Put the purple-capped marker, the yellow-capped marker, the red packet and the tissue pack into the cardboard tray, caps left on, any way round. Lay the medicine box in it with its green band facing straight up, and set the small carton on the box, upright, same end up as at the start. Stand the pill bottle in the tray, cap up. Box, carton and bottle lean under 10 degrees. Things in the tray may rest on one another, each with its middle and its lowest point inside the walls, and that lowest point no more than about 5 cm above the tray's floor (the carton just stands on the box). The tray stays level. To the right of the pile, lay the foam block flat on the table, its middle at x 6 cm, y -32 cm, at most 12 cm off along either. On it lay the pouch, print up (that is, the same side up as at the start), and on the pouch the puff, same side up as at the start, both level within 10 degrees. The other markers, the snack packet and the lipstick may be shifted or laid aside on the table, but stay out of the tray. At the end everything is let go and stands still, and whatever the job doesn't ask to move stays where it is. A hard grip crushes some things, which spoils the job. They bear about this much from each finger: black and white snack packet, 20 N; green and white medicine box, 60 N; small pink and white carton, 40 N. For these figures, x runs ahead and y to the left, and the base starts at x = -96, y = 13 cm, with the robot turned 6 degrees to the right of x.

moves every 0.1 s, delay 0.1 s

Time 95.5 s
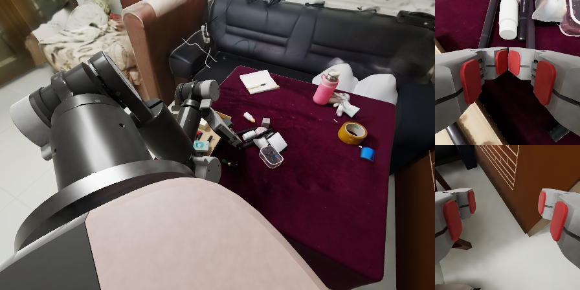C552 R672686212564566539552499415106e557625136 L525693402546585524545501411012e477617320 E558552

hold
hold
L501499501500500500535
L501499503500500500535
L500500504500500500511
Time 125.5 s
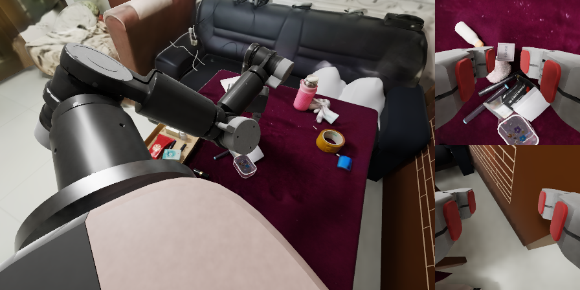C552 R668682213564566539552499415106e553622137 L528673414505596527598501480044e498590334 E558552

hold
hold
hold
L500500500500500500505
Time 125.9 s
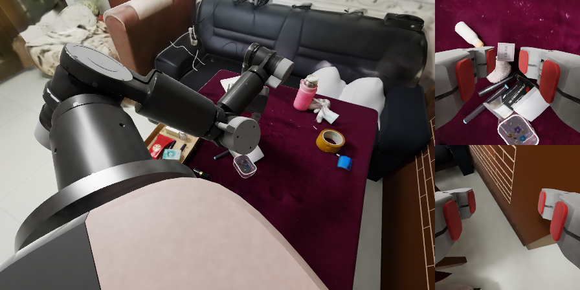C552 R668682213564566539552499415106e553622137 L528673414505596527598501480048e498590334 E558552

hold
hold
hold
hold
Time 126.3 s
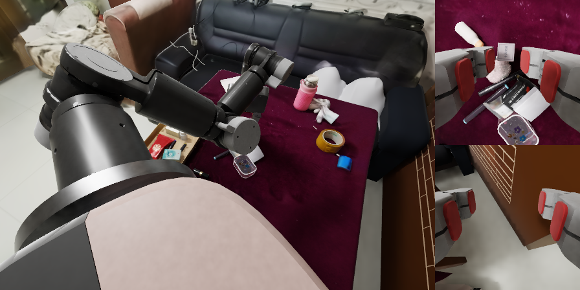C552 R668682213564566539552499415106e553622137 L528673414505596527598501480044e498590334 E558552

hold
L499505501500501500515
L499510503500501500514
L500510504500501499500
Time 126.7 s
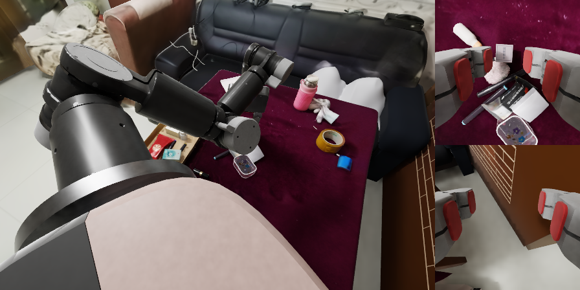C552 R668682213564566539552499415106e553622137 L529674414506596527598500479062e498591334 E558552

L499510502
L498509501500501500500
L499508502
L500506502500501500500
